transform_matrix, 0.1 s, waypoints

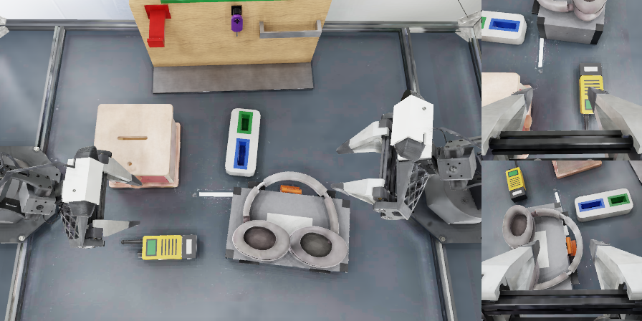R -3 -171 238, 12 75 -65, 97 -23 -9, 57. L -46 171 168, 2 -71 -71, -100 -2 0, 62. Camera -163 -9 792, 30 -1 -96, 0 -100 1
right matrix: 0.218 0.969 0.118 -0.003 0.615 -0.230 0.754 -0.171 0.757 -0.092 -0.646 0.238; gripper: 0.057
left matrix: 0.013 -1.000 0.020 -0.046 -0.707 -0.023 -0.707 0.171 0.707 -0.005 -0.707 0.168; gripper: 0.062

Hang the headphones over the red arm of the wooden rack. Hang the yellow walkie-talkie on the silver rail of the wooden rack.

right matrix: 0.310 0.938 0.157 -0.005 0.680 -0.334 0.653 -0.170 0.664 -0.096 -0.741 0.214; gripper: 0.049
left matrix: 0.018 -1.000 0.016 -0.072 -0.810 -0.024 -0.587 0.166 0.587 -0.002 -0.810 0.127
